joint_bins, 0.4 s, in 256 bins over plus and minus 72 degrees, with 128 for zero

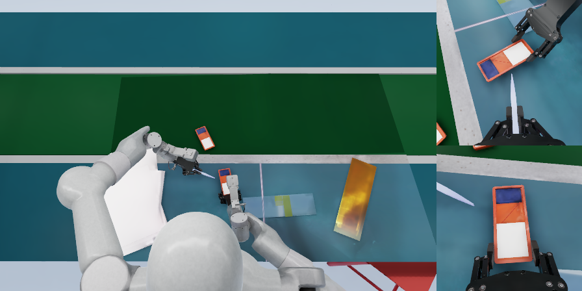R joints -1 29 -51 -114 52 31 -53, 359 -61 41, 68 14 -72, 20 -98 0, 52. L joints -77 27 121 -53 -58 -22 -60, 435 70 85, -21 -71 -67, -96 29 -1, 7. Camera 37 -26 1227, 42 1 -91, 3 -100 0

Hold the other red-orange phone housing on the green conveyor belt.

135 125 131 134 132 133 131 42 126 149 131 98 130 136 153 0
